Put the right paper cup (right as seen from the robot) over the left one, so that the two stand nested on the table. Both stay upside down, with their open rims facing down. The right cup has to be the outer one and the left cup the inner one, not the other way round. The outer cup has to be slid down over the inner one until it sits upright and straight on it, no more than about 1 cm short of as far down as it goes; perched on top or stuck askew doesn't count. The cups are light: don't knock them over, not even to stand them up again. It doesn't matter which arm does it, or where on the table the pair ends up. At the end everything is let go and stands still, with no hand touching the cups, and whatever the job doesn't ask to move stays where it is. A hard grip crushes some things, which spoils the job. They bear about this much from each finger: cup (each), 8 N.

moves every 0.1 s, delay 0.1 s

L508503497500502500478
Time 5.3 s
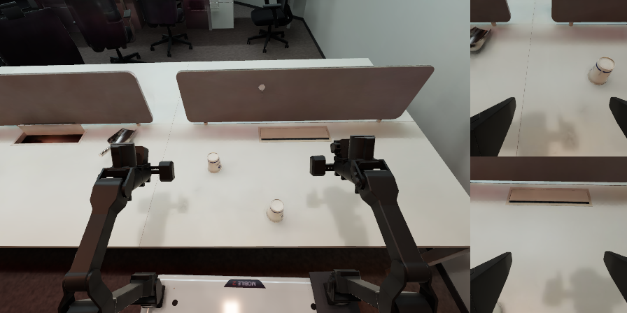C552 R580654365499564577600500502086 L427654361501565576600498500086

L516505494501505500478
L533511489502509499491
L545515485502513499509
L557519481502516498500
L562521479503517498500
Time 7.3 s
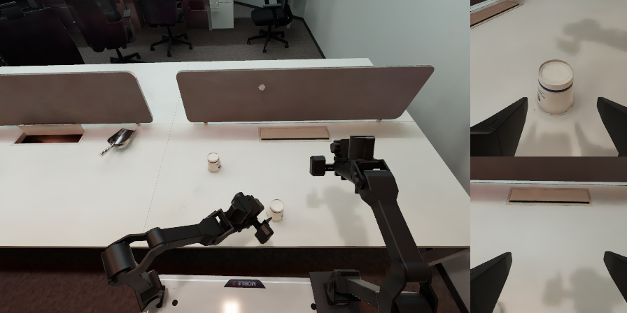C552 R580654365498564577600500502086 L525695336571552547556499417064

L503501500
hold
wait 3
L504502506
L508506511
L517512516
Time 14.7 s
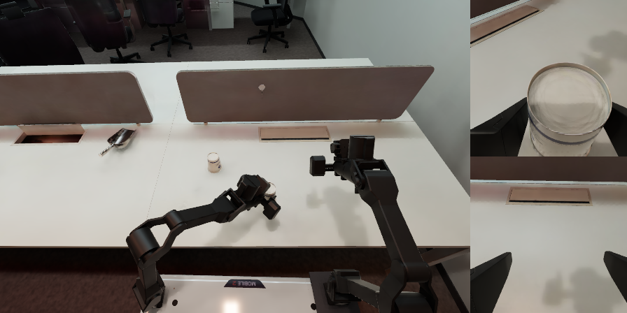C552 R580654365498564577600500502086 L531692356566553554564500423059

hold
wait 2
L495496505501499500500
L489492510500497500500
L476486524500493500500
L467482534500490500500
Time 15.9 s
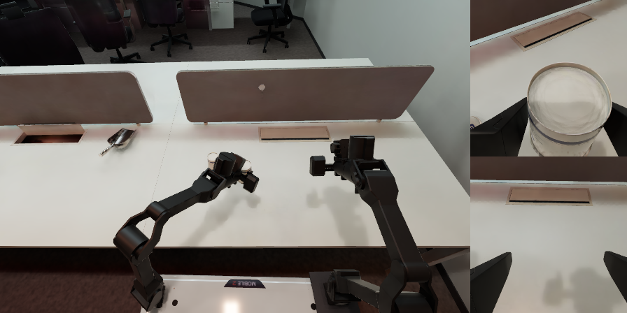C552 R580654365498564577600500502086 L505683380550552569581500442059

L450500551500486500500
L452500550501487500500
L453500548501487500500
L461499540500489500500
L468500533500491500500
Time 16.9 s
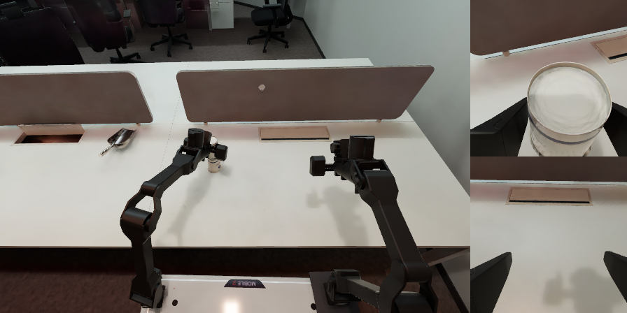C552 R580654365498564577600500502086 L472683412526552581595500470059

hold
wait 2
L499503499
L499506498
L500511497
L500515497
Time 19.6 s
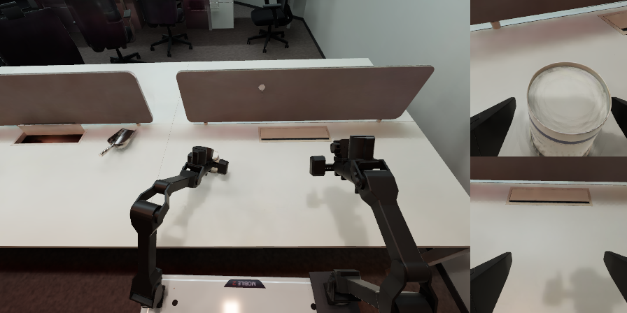C552 R580654365498564577600500502086 L472707411526552581595500469086

hold
L499495496
L497492491
L493483481
L489475474
L489469469
L488466468
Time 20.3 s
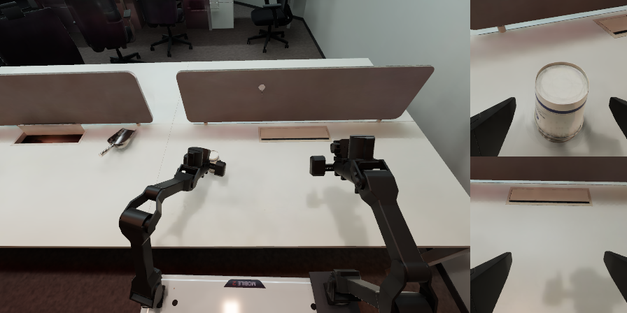C552 R580654365498564577600500502086 L469700404526552581595500469086

L490470473
L492475479
L495483486
L496489491
L499495496
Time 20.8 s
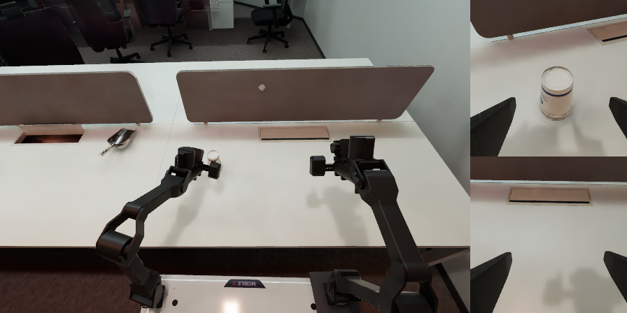C552 R580654365498564577600500502086 L466686392526552581595500469086

hold
hold
hold
hold
hold
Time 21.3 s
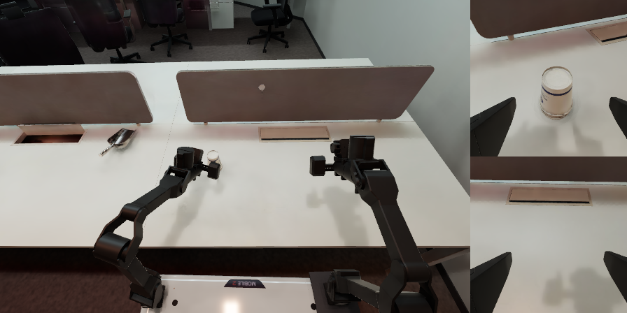C552 R580654365498564577600500502086 L465685391526552581595500469086

hold
hold
hold
hold
hold
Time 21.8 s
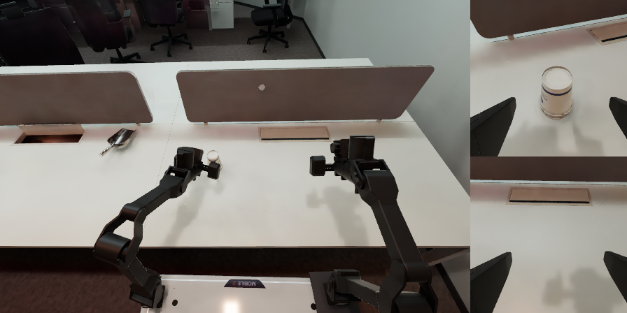C552 R580654365498564577600500502086 L465685391526552581595500469086

hold
hold
hold
hold
hold
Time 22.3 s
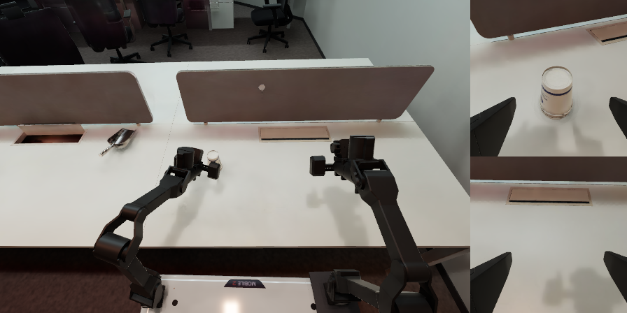C552 R580654365498564577600500502086 L465685391526552581595500469086

done
